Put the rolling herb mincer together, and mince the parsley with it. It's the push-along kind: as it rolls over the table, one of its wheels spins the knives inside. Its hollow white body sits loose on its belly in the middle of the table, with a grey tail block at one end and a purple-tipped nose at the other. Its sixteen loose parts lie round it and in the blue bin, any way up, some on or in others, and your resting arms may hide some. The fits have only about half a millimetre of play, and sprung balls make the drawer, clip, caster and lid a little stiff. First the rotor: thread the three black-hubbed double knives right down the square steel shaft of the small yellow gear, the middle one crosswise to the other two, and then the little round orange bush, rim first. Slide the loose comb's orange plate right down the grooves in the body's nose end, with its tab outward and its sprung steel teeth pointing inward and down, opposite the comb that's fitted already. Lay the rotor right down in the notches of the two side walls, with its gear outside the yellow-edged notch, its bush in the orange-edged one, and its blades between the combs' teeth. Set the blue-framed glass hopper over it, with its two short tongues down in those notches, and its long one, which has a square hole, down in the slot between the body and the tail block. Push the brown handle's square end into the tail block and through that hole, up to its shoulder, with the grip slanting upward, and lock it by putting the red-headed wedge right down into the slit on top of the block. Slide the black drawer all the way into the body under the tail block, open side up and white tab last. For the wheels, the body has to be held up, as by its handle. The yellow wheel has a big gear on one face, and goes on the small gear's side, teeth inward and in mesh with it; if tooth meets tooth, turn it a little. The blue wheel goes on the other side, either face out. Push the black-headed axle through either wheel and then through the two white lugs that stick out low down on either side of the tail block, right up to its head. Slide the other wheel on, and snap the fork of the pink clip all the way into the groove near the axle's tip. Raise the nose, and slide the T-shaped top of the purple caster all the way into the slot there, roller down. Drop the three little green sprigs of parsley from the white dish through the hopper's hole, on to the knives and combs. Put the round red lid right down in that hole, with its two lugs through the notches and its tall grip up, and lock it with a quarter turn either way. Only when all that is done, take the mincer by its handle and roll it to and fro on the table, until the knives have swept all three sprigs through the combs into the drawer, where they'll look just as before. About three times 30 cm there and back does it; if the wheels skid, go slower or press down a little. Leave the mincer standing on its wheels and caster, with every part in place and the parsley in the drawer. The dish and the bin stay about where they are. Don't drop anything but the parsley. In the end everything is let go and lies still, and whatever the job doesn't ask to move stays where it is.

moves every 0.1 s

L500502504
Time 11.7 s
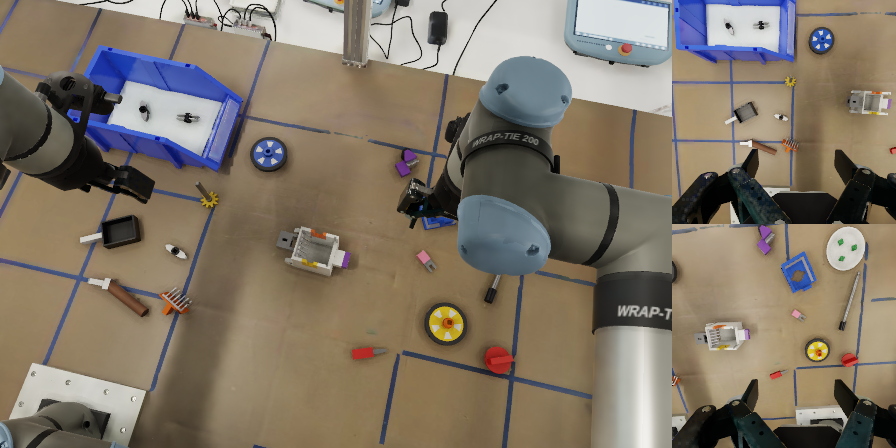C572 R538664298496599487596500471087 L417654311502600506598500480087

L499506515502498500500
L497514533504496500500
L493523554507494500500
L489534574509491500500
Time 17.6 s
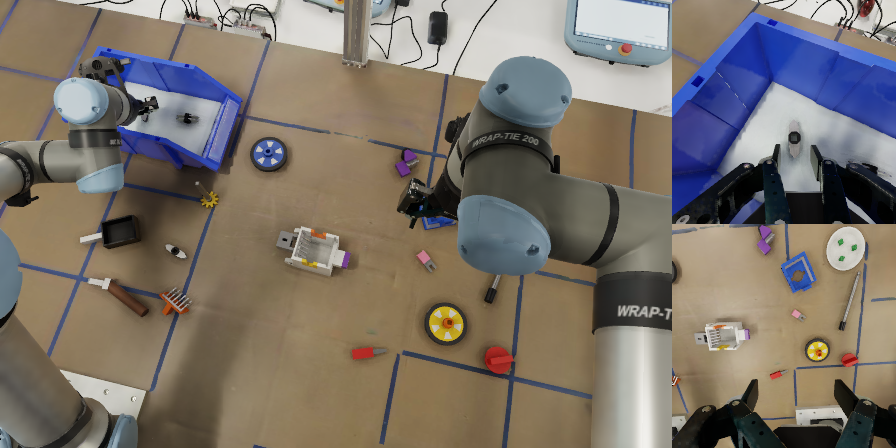C572 R538664298496599487596500471087 L382725392488587548597500525038

L498515512
L499513510
L498514511
L498515511
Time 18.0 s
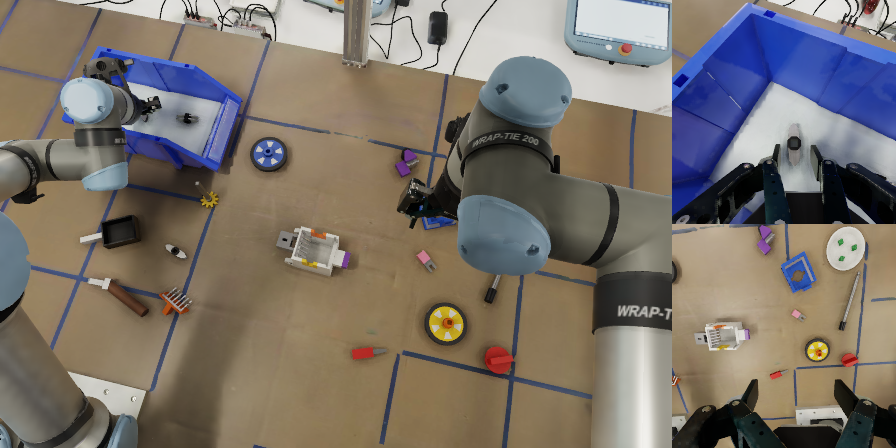C572 R538664298496599487596500471087 L382728395487587548597500526038

L498512509
L498510508
L499507506
L499505505
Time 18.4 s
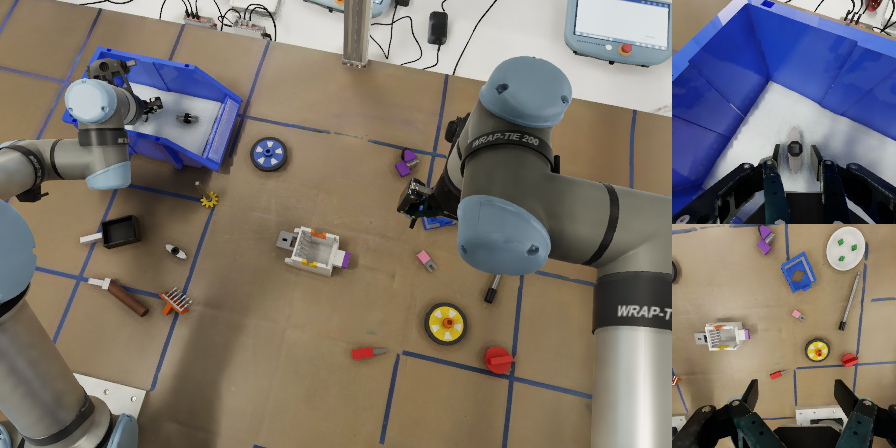C572 R538664298496599487596500471087 L382731396487587548597500526038

L499504504
L500502503500500500462
L500501503500500500462
L500499502500500500462
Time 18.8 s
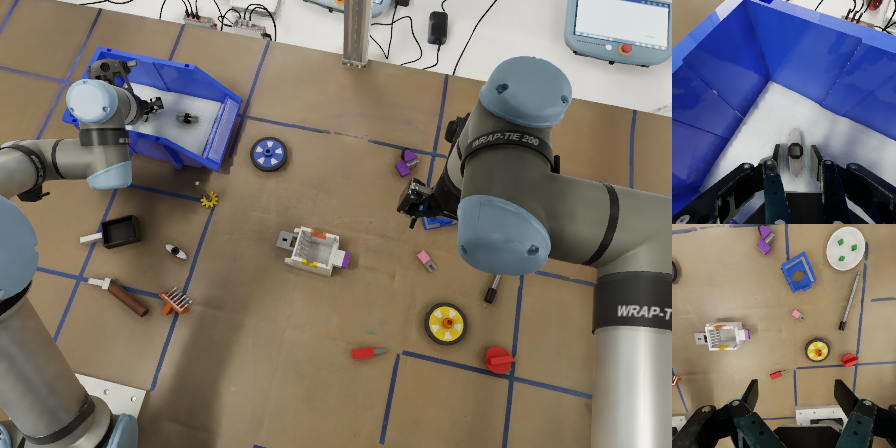C572 R538664298496599487596500471087 L381732397487587548597500526033

hold
L500499501500500500473
L500499501500500500483
L500499501500500500483
L500499501500500500483
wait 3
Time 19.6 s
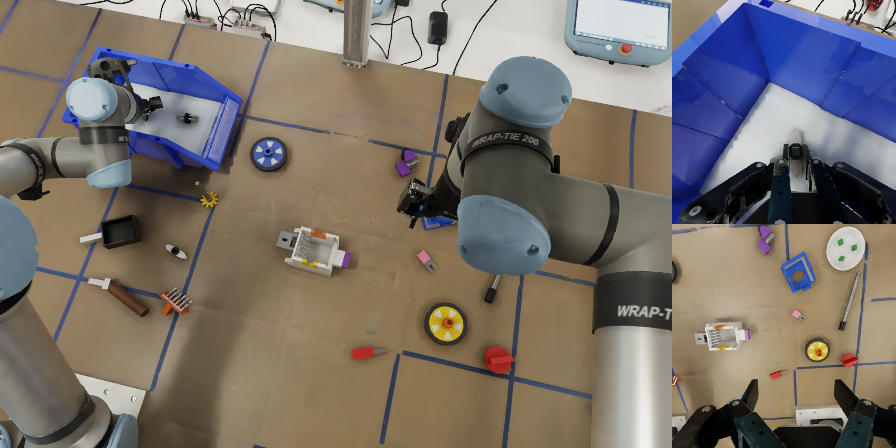C572 R538664298496599487596500471087 L381732397487587548597500526017

hold
L500498499
L500495499
L500489499
L500483500
L500479500
L500478500
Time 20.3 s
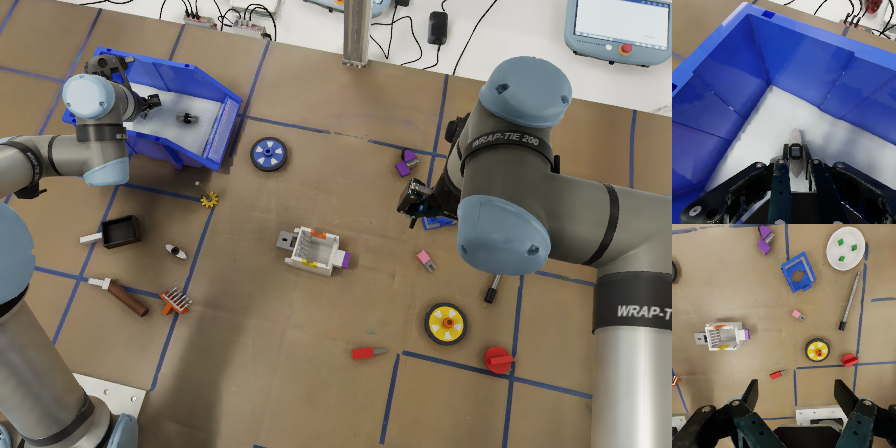C572 R538664298496599487596500471087 L381729397487587547597500526017

L500477500
L500476500
L500475500
L500476500
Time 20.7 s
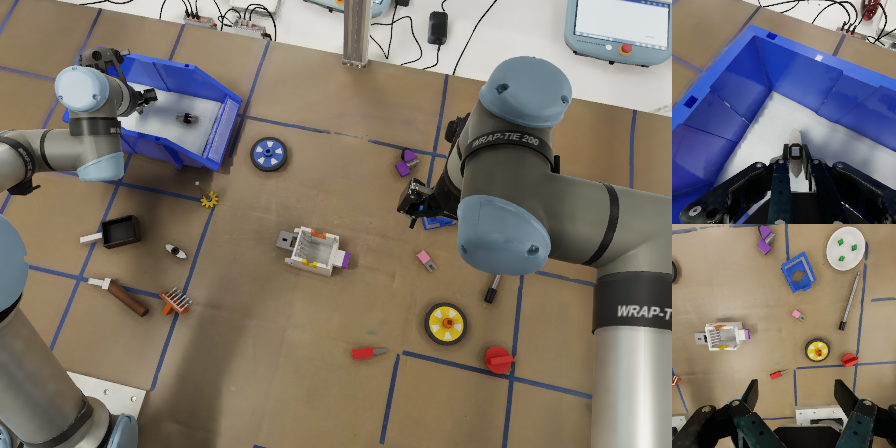C572 R538664298496599487596500471087 L381724397487587548597500526017

L501475500
L501475500
L501474500
L501476500
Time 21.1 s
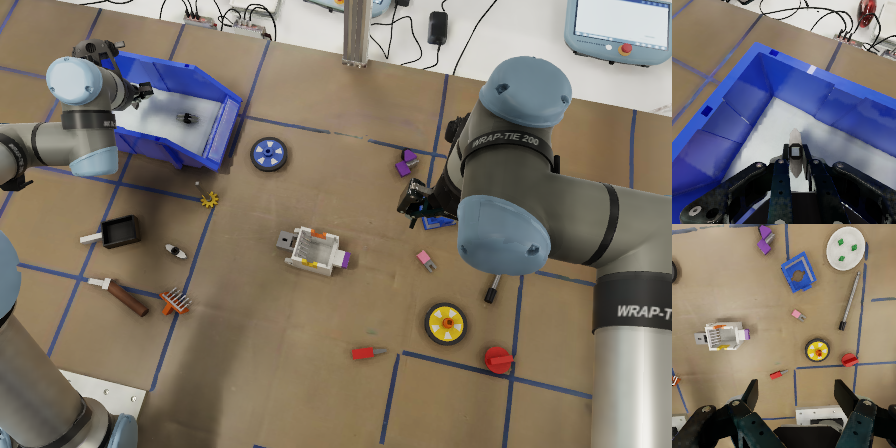C572 R538664298496599487596500471087 L381718397487587547597500526017

L501475500
L500475501
L500475501
L500476500
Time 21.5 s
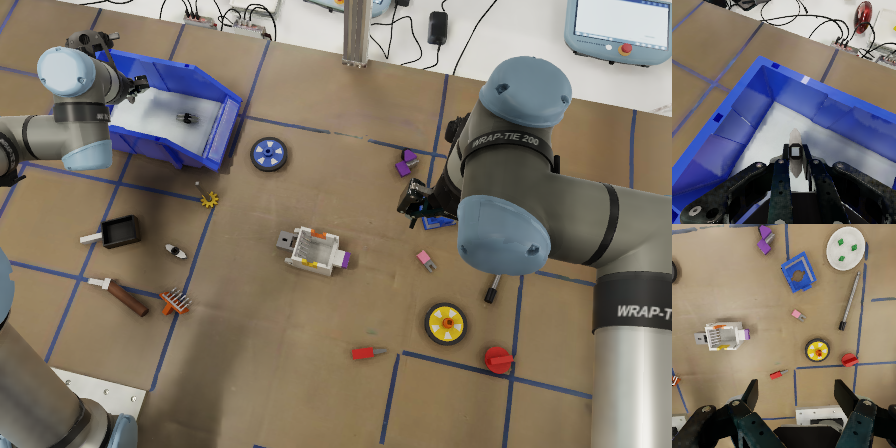C572 R538664298496599487596500471087 L381713397487587548597500526017

L500476500
L501475500
L501474500
L501476500
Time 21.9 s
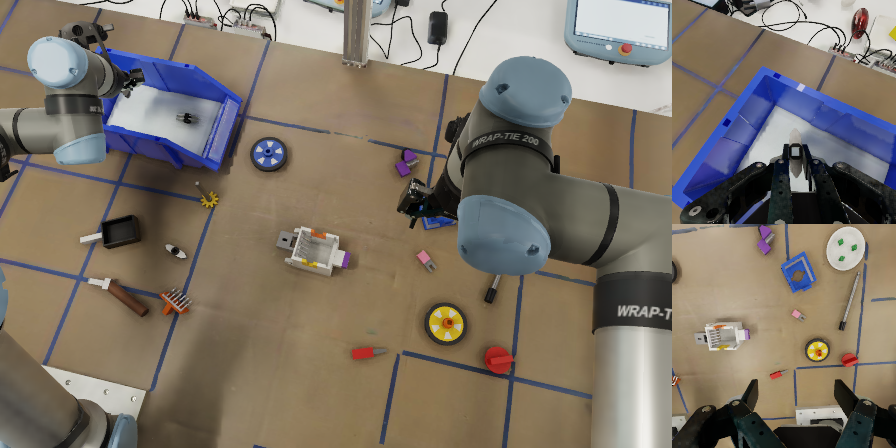C572 R538664298496599487596500471087 L381707397487587548597500526017

L501475500
L500475500
L500475500
L500476500
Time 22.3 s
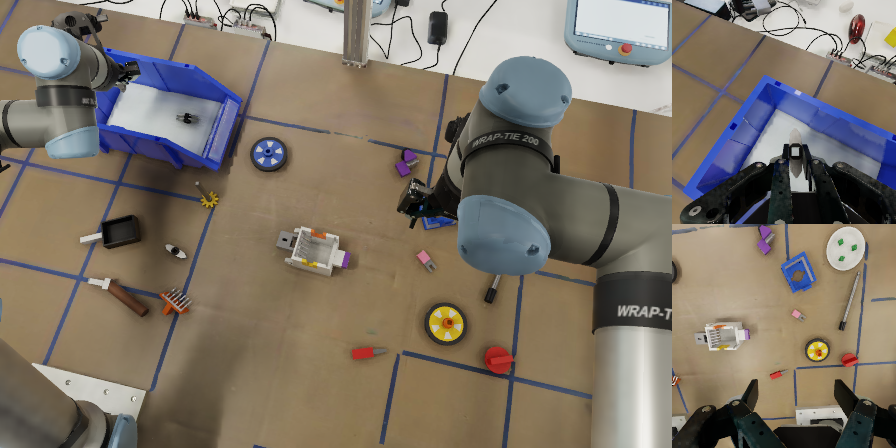C572 R538664298496599487596500471087 L381702397487587548597500526017

L500476500
L500475500
L501474500
L501476500
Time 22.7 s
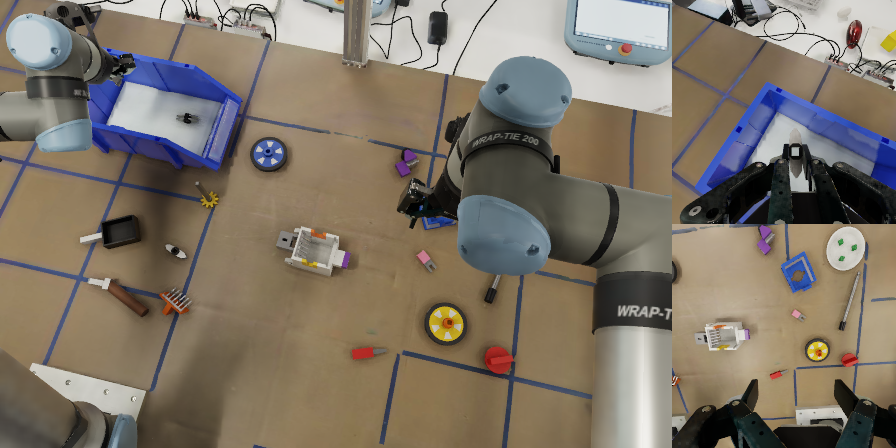C572 R538664298496599487596500471087 L381696397487587548597500526017

L501481500
L501487500
L500492500
L500495500
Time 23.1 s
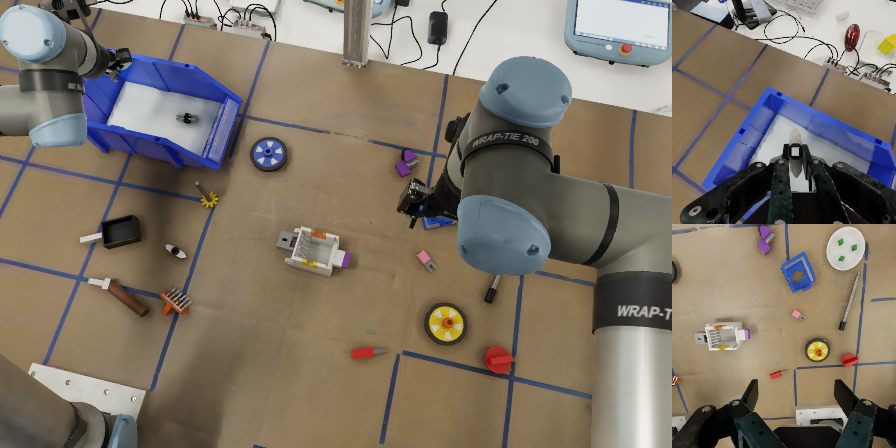C572 R538664298496599487596500471087 L381693397487587548597500526017

L500497500
hold
hold
hold
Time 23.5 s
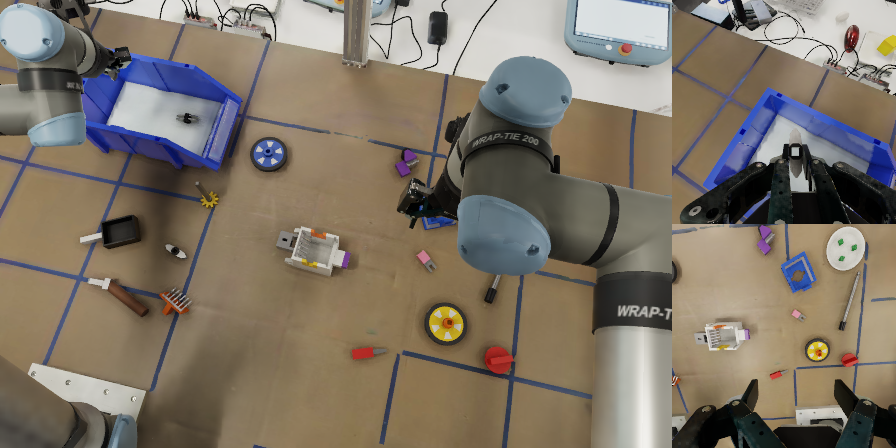C572 R538664298496599487596500471087 L382692397487587548597500526017

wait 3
L508502494
L528505476500503500490
L555510450500507500490
L581516420500511500490
L571514429500510500490
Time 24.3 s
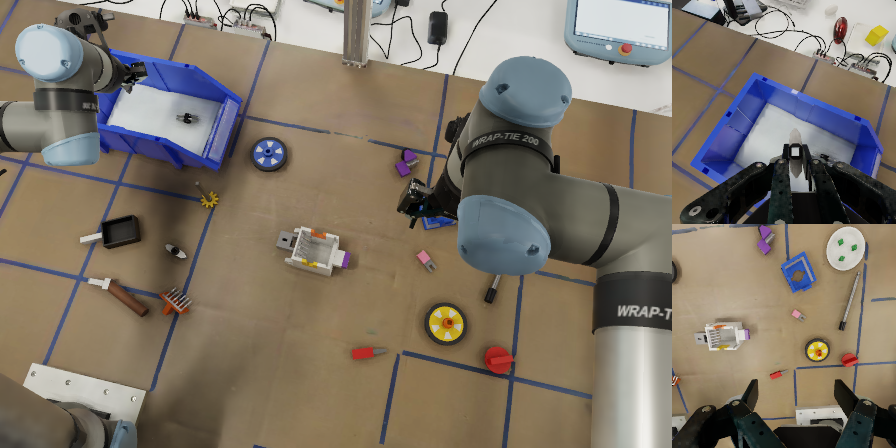C572 R538664298496599487596500471087 L393694388489587548598500521017

L580518408500512500490
L582521392500513500490
L564518411500510500490
L562520402499511500490
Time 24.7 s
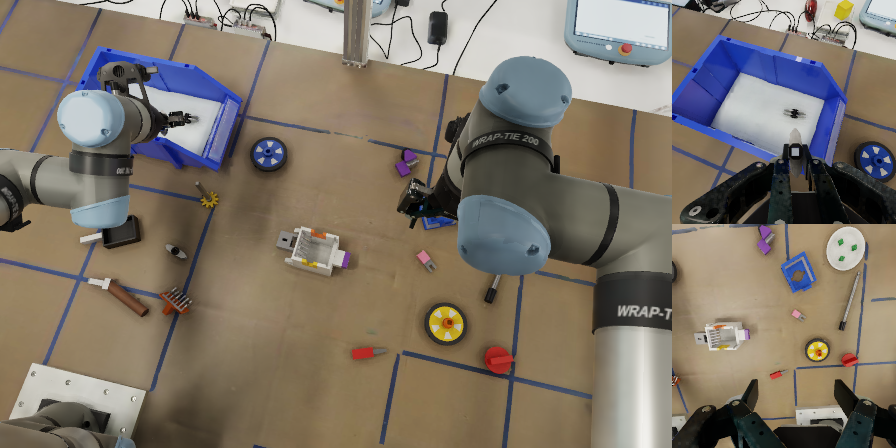C572 R538664298496599487596500471087 L411698365494587549599500512017

L553520406499510500490
L542517419499509500490
L529513441500507500490
L517508463500504500490
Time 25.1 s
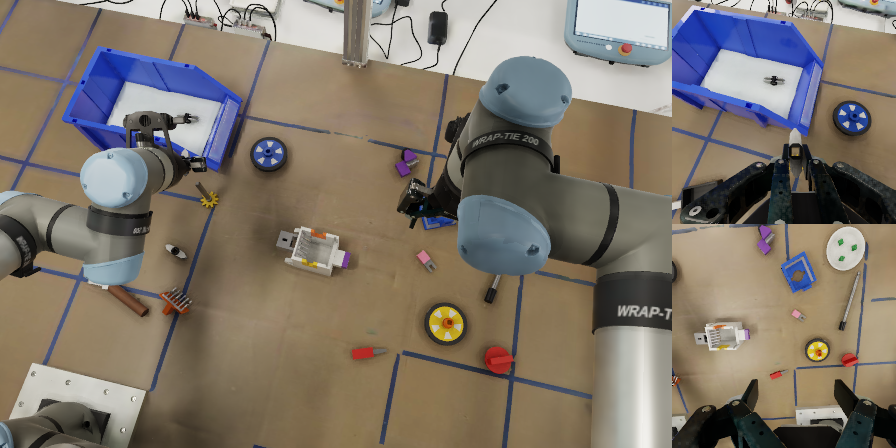C572 R538664298496599487596500471087 L422702346498587549600500504017

L508505480
L504503490
L502502495
L501501497
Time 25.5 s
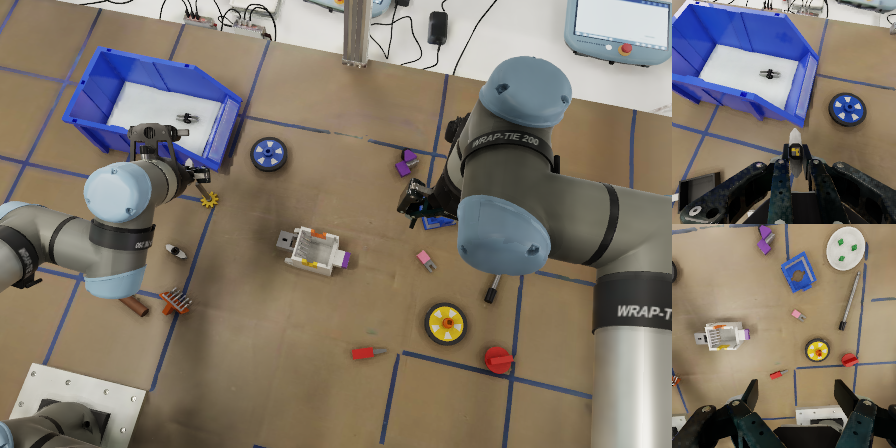C572 R538664298496599487596500471087 L424703343498587549600500503017

hold
hold
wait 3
L499505501
L499510501
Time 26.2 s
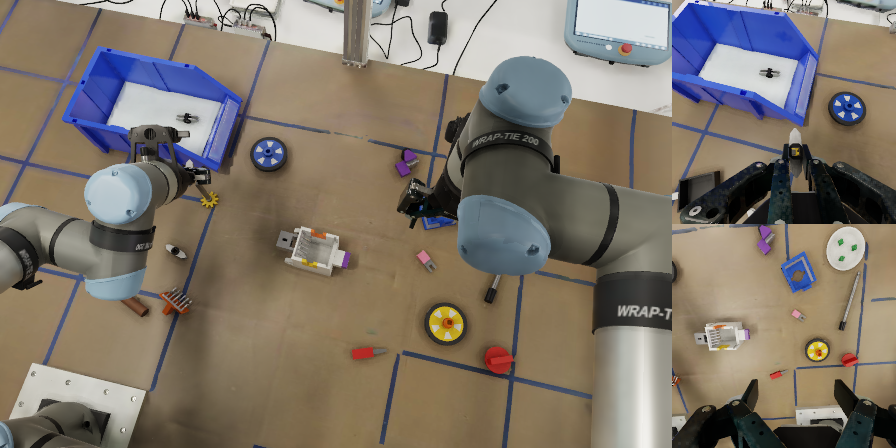C572 R538664298496599487596500471087 L424703342498587549600500503017

L499510501
L499514501
L500514500
L500515500
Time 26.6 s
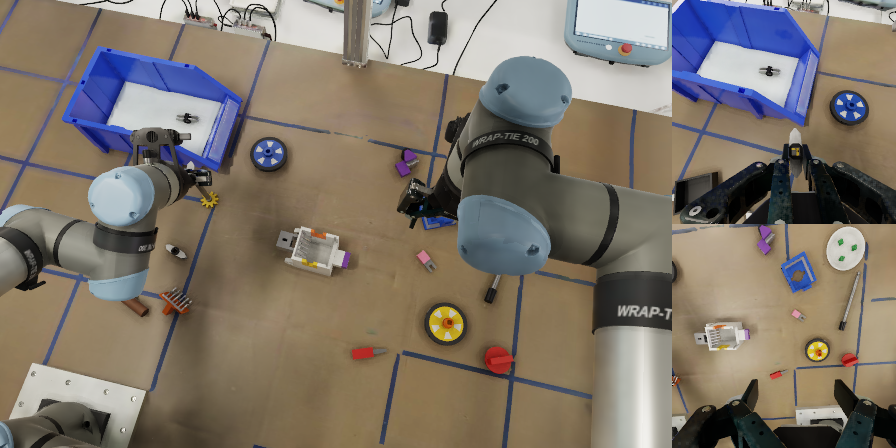C572 R538664298496599487596500471087 L424705343498587549600500503017

L500515500
L500514500
L500513500
L500512500
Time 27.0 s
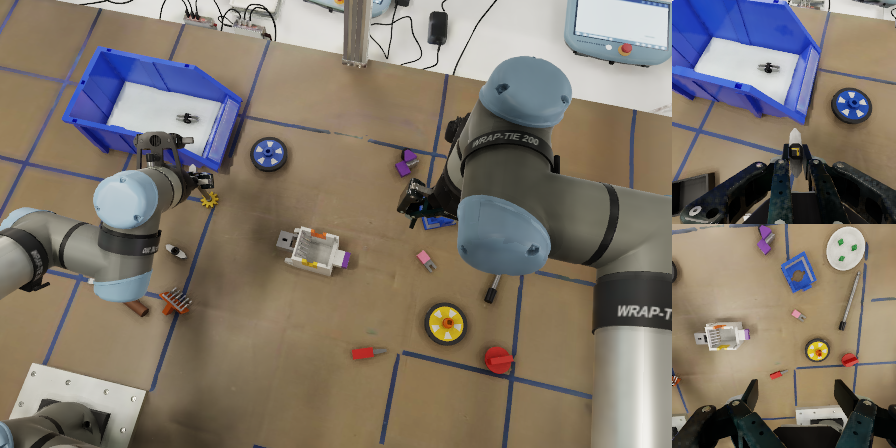C572 R538664298496599487596500471087 L424709343498587549600500503017

L500509500
L500508500
L500507500
L500506500
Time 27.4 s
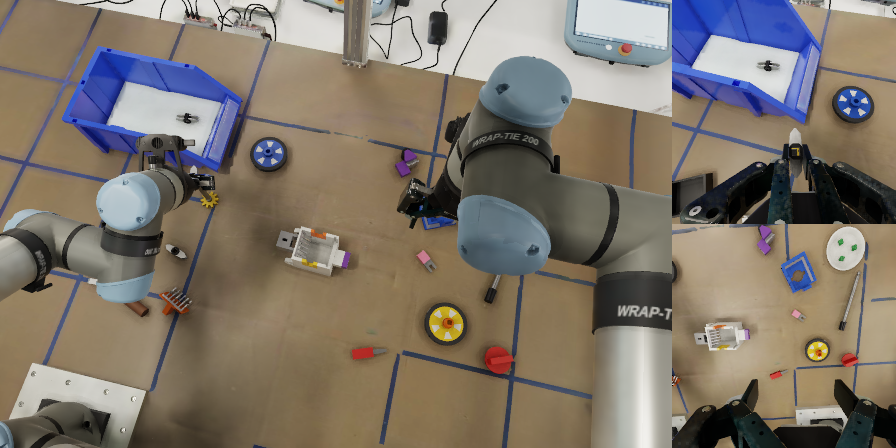C572 R538664298496599487596500471087 L424710343498587549600500503017

L500506500
L500506500
L500506500
L500506500
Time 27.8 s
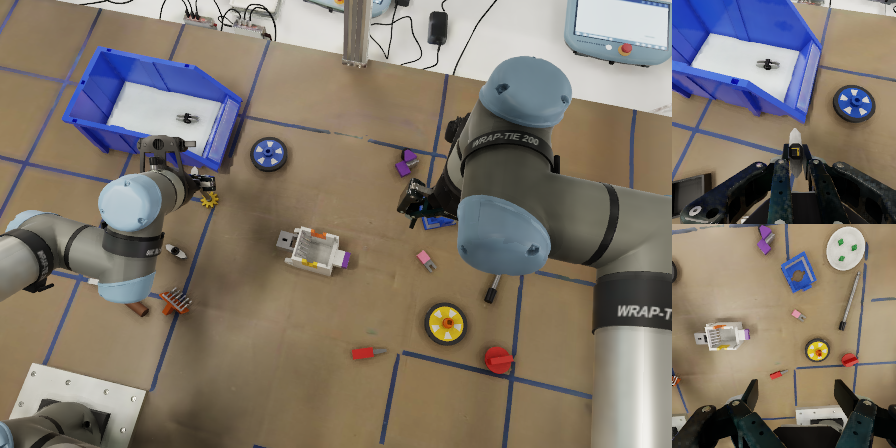C572 R538664298496599487596500471087 L424711343498587549600500503017

L500506500
L499506500
L499506500
L499505500
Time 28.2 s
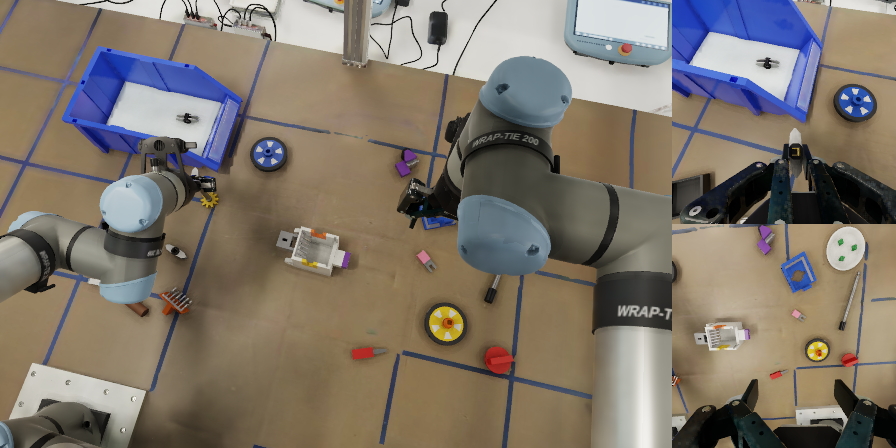C572 R538664298496599487596500471087 L424713343498587549600500503017

L500505500
L500505500
L500504500
L500504500
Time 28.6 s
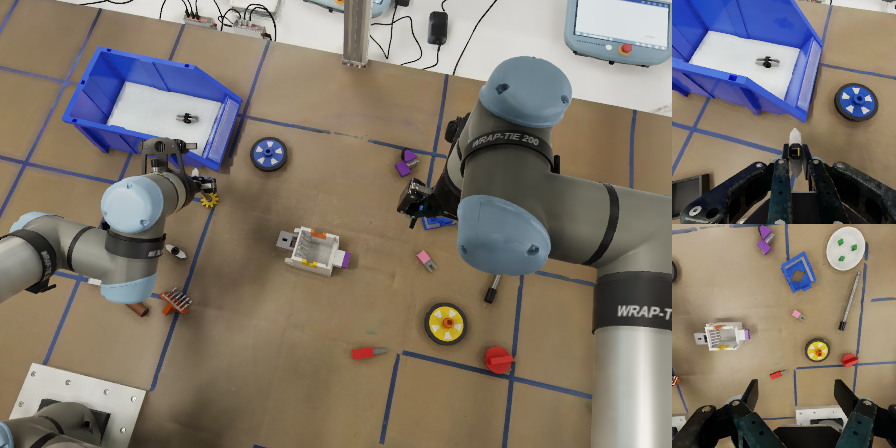C572 R538664298496599487596500471087 L424713343498587549600500503017

L500504500
L500504500
L500505500
L500505500
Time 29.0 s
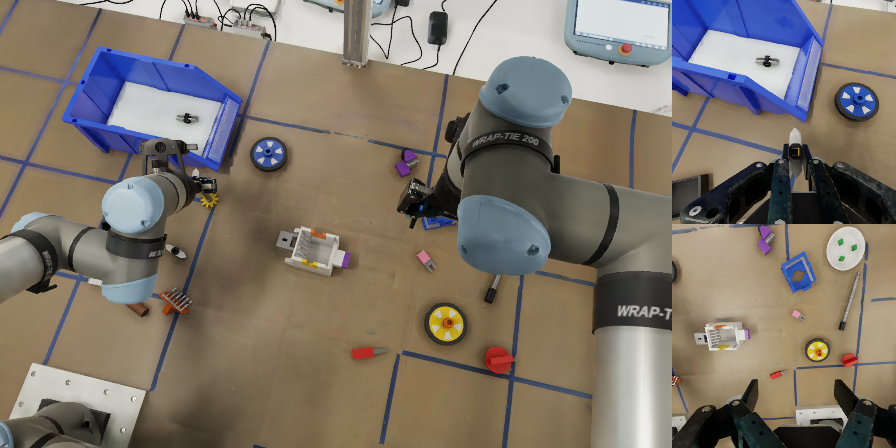C572 R538664298496599487596500471087 L424714343498587549600500503017

L500504500
L500504500
L500504500
L500504500
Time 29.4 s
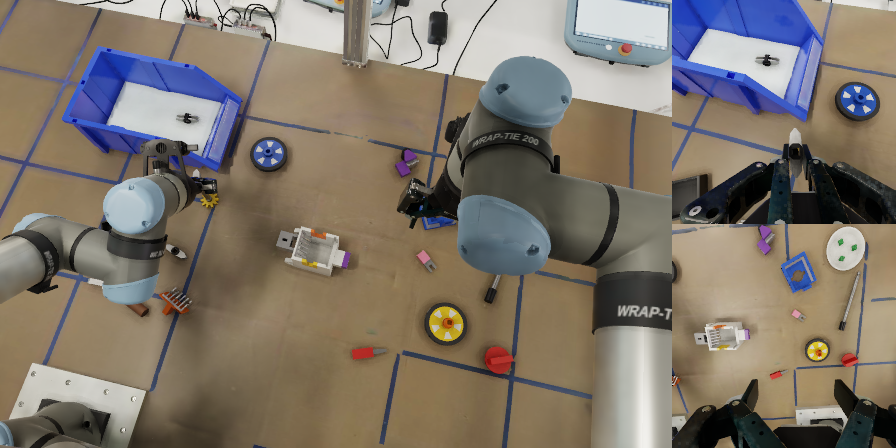C572 R538664298496599487596500471087 L424715343498587549600500503017

L500503500
L500502500
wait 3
L500505500
L500510500
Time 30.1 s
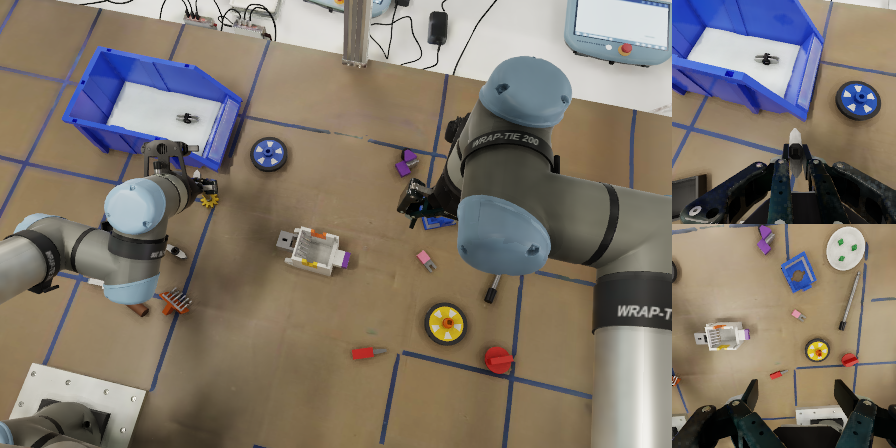C572 R538664298496599487596500471087 L424716343498587549600500503017

L500514500
L500517500500500501490
L500518500
L500518500
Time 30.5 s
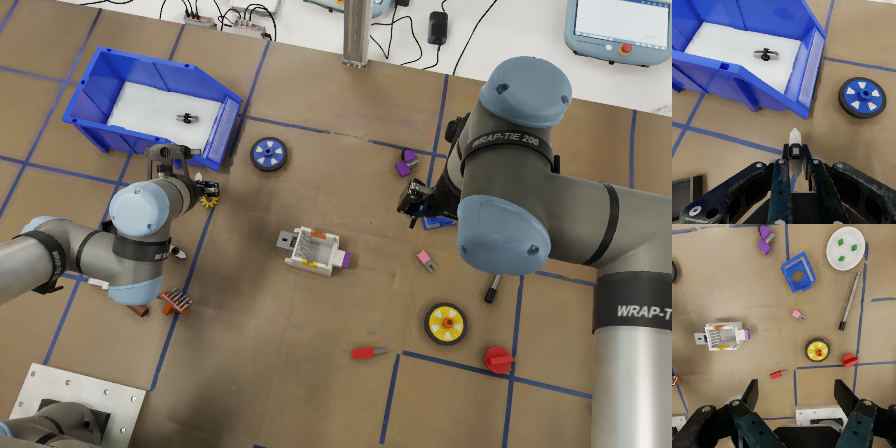C572 R538664298496599487596500471087 L424720343498587549600501503017

L500519500
L500519500
L500514500
L500514500
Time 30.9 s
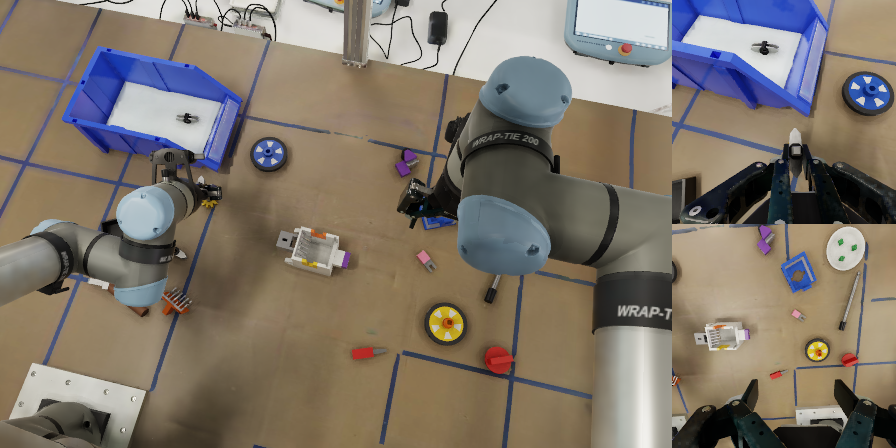C572 R538664298496599487596500471087 L424724343498587549600501503017

L500513500
L500511500
L500511500
L500511500
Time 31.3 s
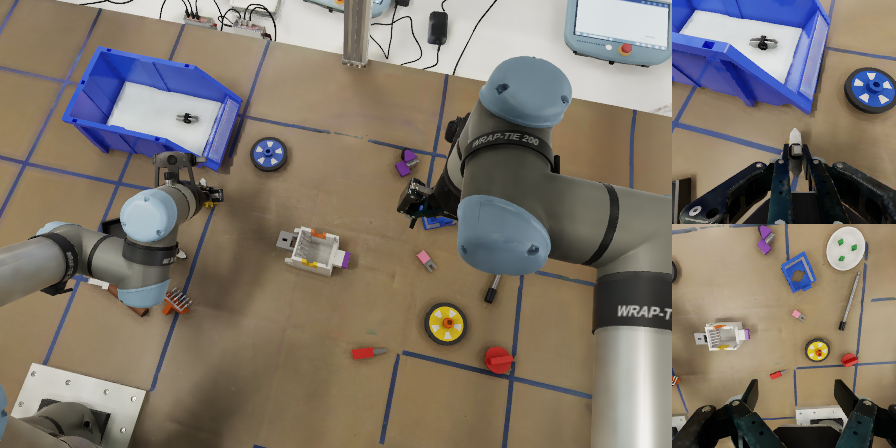C572 R538664298496599487596500471087 L424727343498587549600501503017

L500511500500500501490
L500509500
L500509500
L500508500
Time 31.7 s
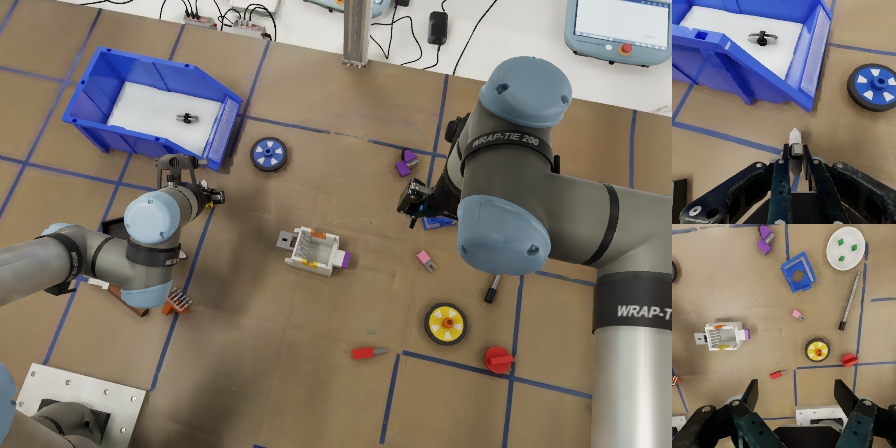C572 R538664298496599487596500471087 L424729343497587549600502503017

L500508500
L500508500
L500507499
L500505499
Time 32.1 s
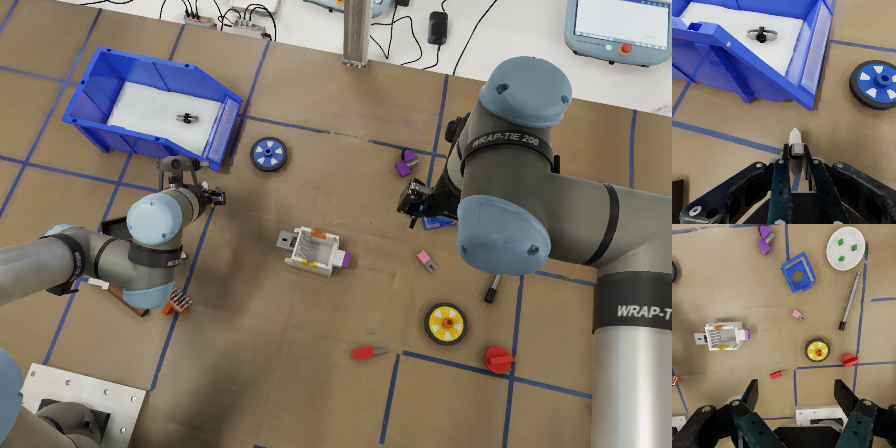C572 R538664298496599487596500471087 L424731343497587549600502503017

L500505500
L500504500
L501504500
L501504500
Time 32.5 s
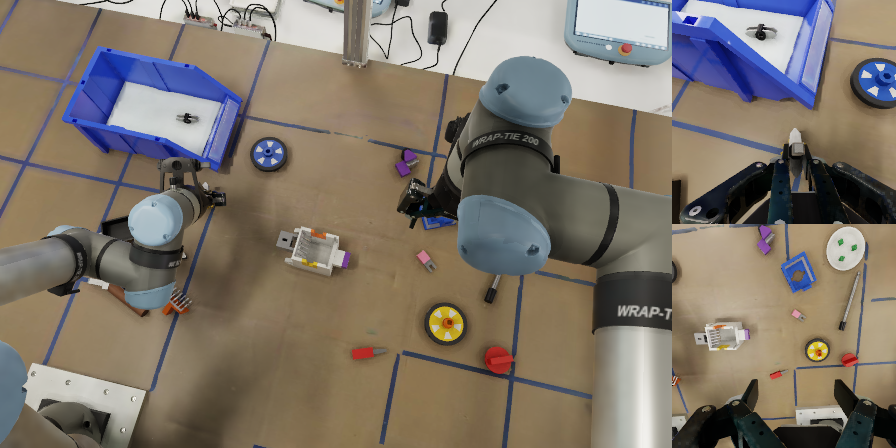C572 R538664298496599487596500471087 L424732343497587549600502503017

L500504500
L500504500
L500504500
L500504500
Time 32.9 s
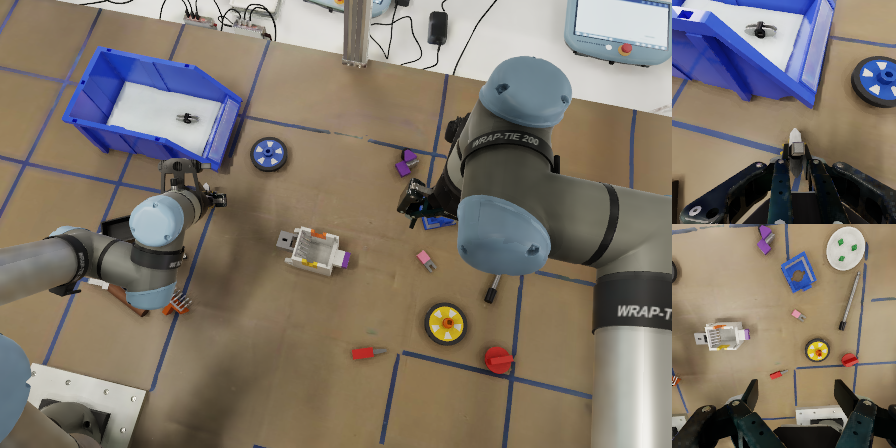C572 R538664298496599487596500471087 L424733343497587549600502503017

L500504500
L500504500
L500504500
L500503500
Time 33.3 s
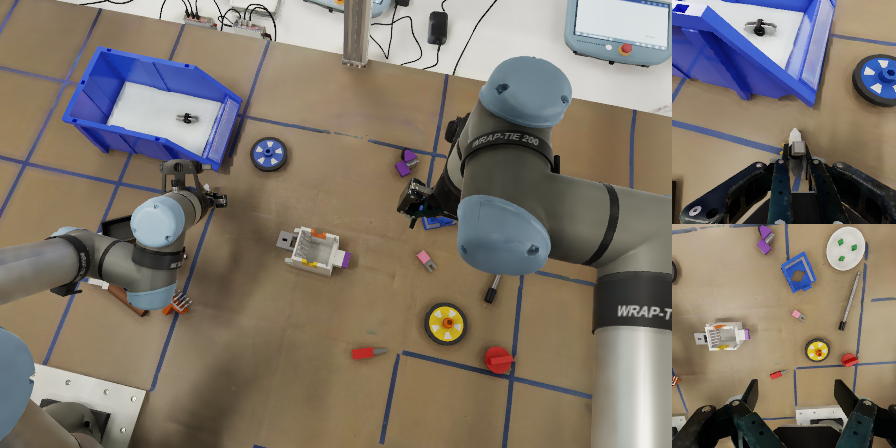C572 R538664298496599487596500471087 L424734343497587549600502503017

L500503500
L500503500
hold
hold
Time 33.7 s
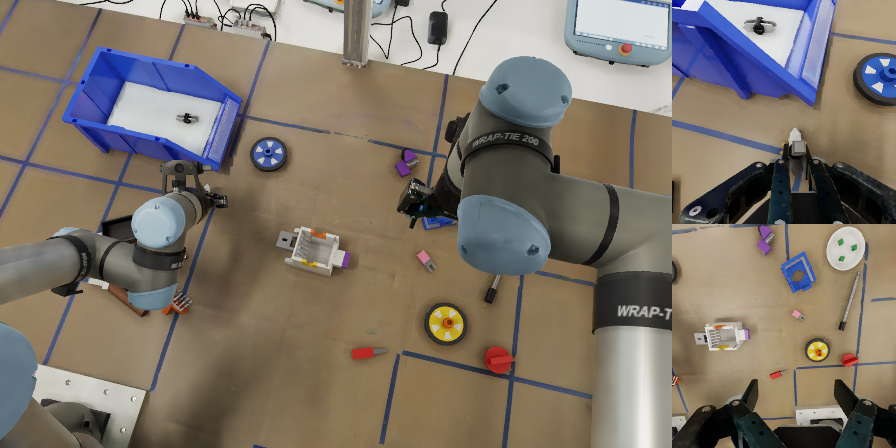C572 R538664298496599487596500471087 L424735343497587549600502503017

hold
hold
hold
L500499500500500501521
L500499500500500501521
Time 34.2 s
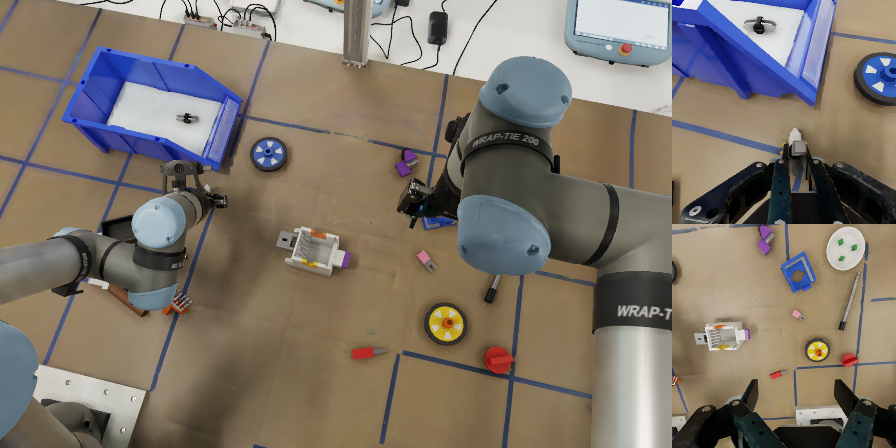C572 R538664298496599487596500471087 L424735343497587549600502503017

L500499500500500501521
L501499500500500500521
L501499500500500500518
hold
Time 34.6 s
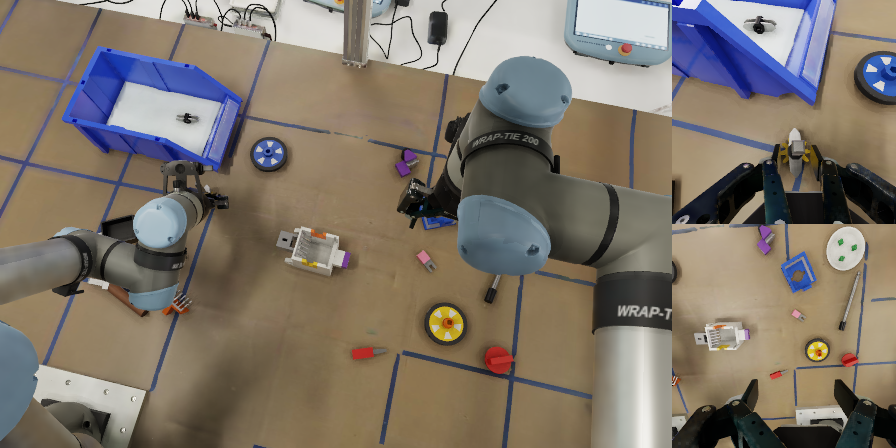C572 R538664298496599487596500471087 L424735342496587549600503503038

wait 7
L500495497
L500490494
L500488493
L500485490
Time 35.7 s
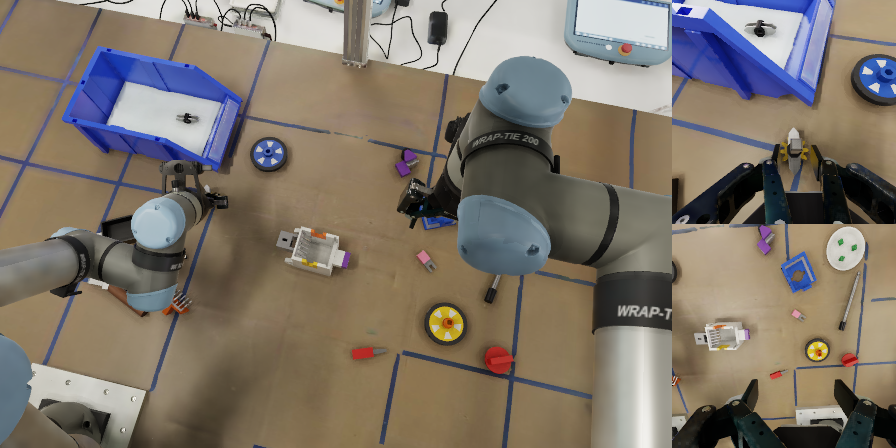C572 R538664298496599487596500471087 L424733342497587549600502503038

L500483489
L500484490
L500483489
L500482489
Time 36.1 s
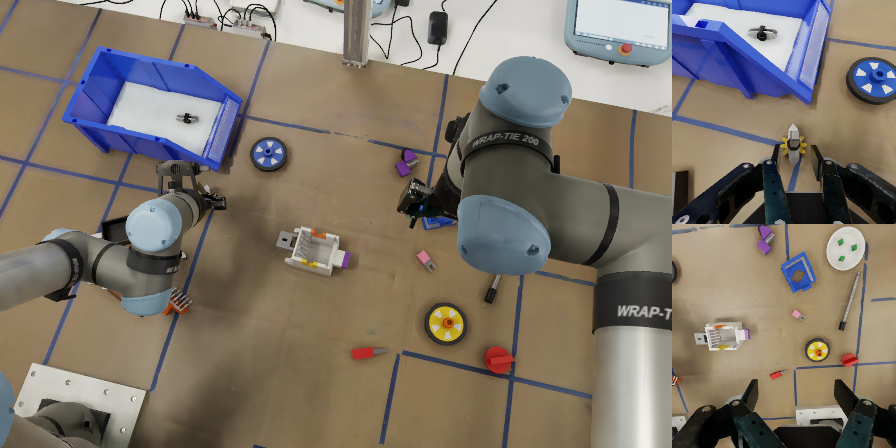C572 R538664298496599487596500471087 L424729340497587549600502503038

L500484489
L500483489
L501482488
L501483489
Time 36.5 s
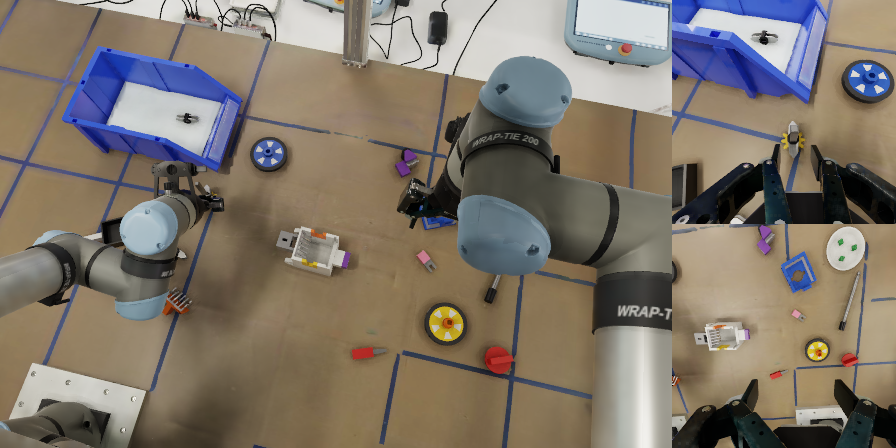C572 R538664298496599487596500471087 L424725337497587549600502503038

L501483489
L500482488
L500484489
L500483489
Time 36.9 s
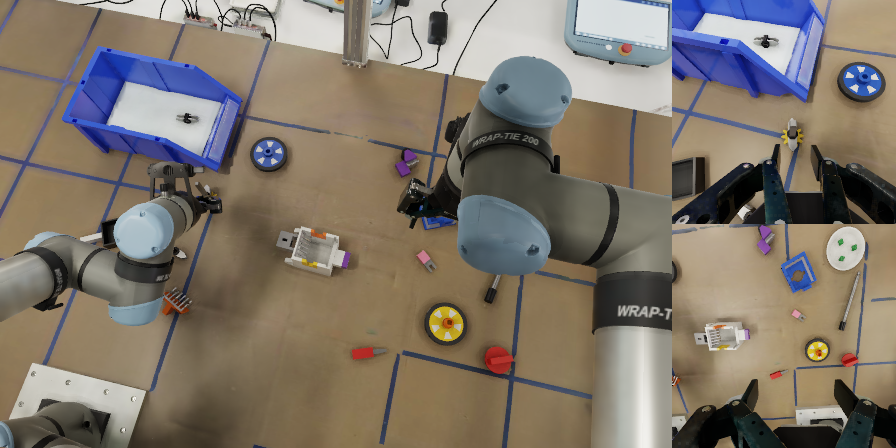C572 R538664298496599487596500471087 L424720335497587549600502503038

L500482488
L500483489
L500483489
L500482488
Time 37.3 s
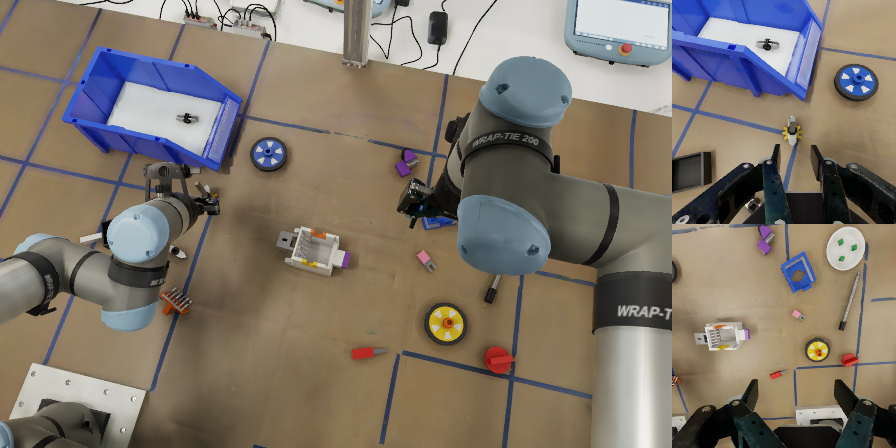C572 R538664298496599487596500471087 L425716332497587549600502503038

L500484489
L500488492
L500493494
L500496496
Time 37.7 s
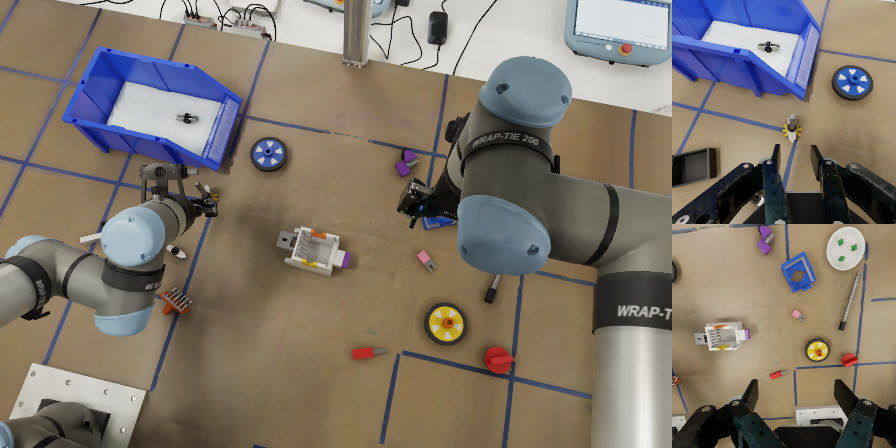C572 R538664298496599487596500471087 L425713330497587549600502503038

L500499498
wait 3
L500501499
L499504497499497499500
L497507494498492499500
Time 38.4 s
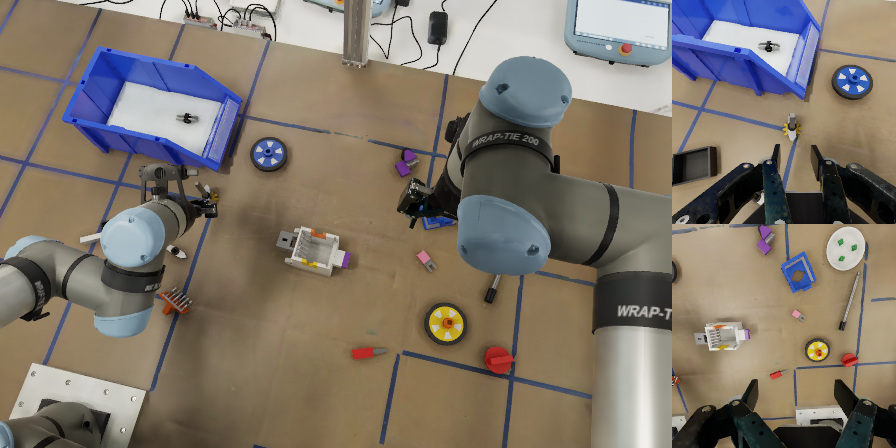C572 R538664298496599487596500471087 L425713330496587549600502504038

L496512490496487498500
L494517486495481498500
L492520483495476498500
L490523480495471498500
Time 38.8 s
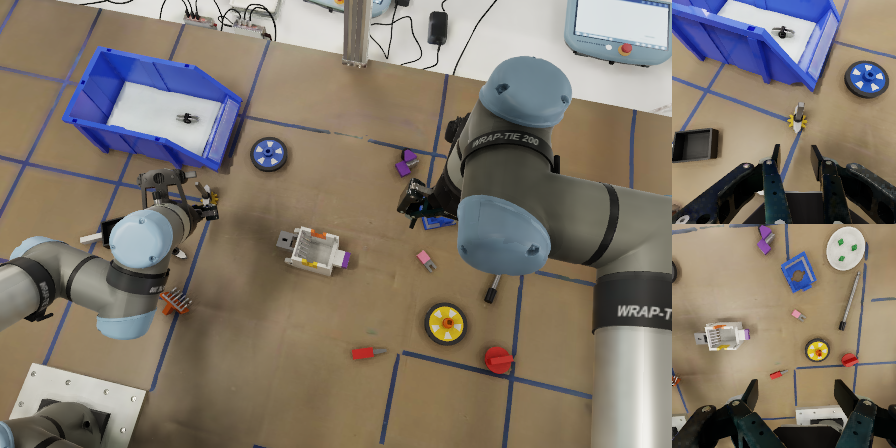C572 R538664298496599487596500471087 L423716326491589545598501518038

L488524477495468498500
L487525475496465499500
L486524474497463499500
L485523473499462501500
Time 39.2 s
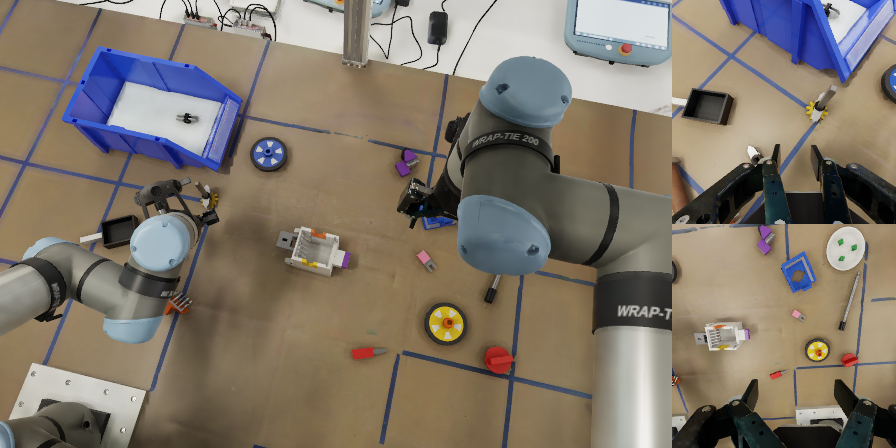C572 R538664298496599487596500471087 L420722320480591537589501545038

L484521473501462502500
L484519474502463503500
L485517475504466503500
L486514477505468504500
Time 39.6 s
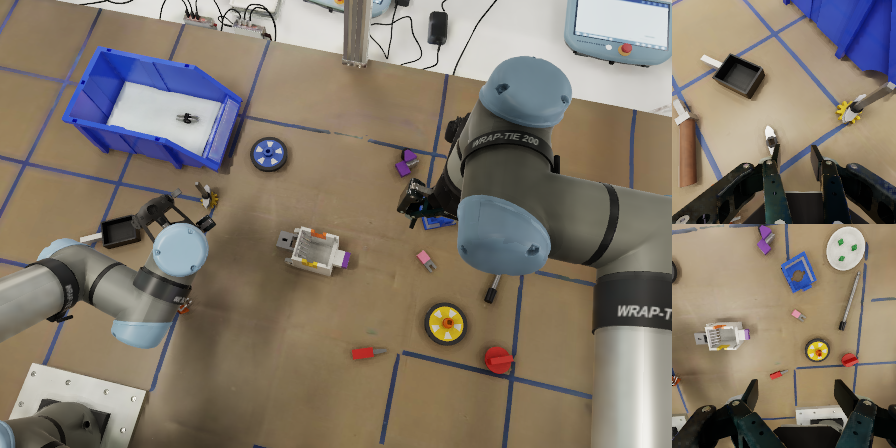C572 R538664298496599487596500471087 L416727314468590530571502570038

L487512480505472504500
L488509483505476504500
L491507487505481503500
L493505491504486503500
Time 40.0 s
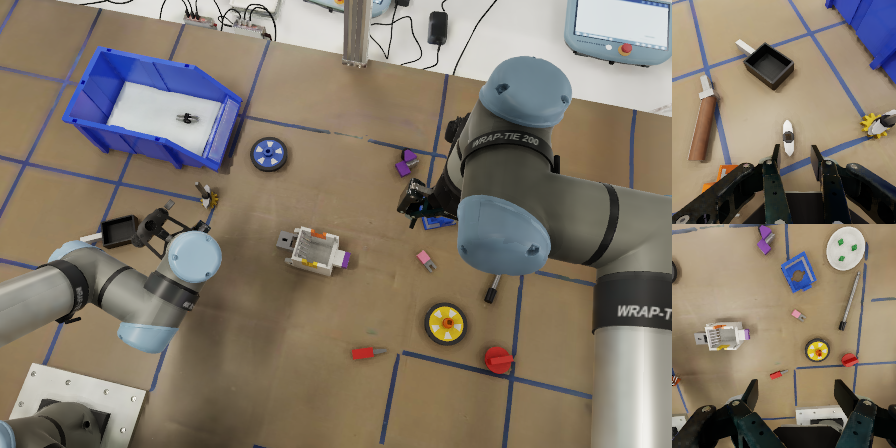C572 R538664298496599487596500471087 L413729309459588526555501583038

L496503494503491502500
L498502497501495501500
hold
hold
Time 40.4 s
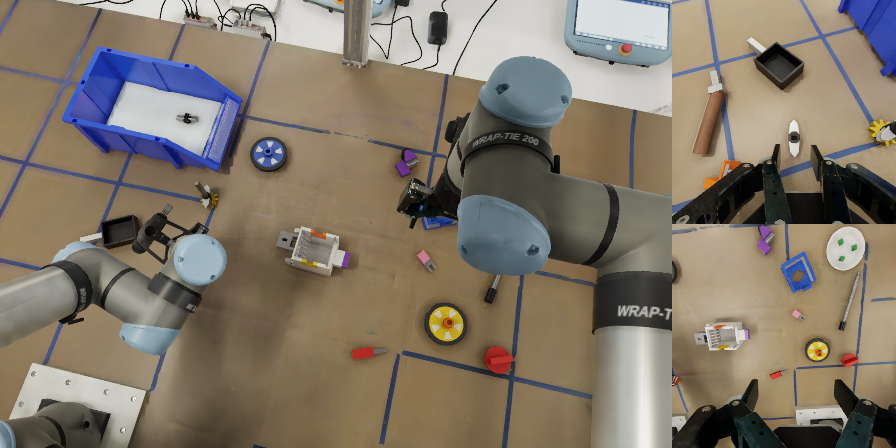C572 R538664298496599487596500471087 L413730308457587525550500586038

hold
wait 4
L498503501
L497506502
L495509503
